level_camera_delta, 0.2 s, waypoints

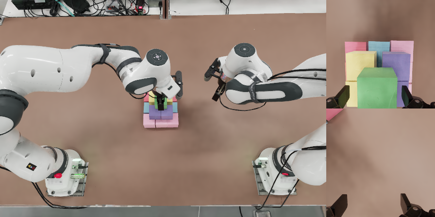R 281 907 429, 0 100 -1, 57 0 82, 86. L -21 874 378, 1 100 1, 1 1 -100, 86. Camera 1039, -1 94 35, 100 1 0

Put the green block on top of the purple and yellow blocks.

R500500500500500500499 L494458496499500501500
